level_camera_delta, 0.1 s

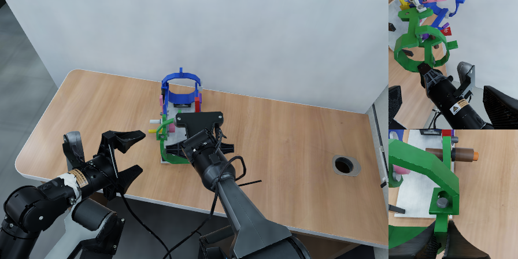R 18 677 409, 0 85 52, 100 -2 2, 10. L -119 549 319, 65 35 68, 13 -93 35, 90. Camera 807, 1 82 57, 100 -1 0

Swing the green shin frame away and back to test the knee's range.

R500464523493500502498 L500500500500500500501
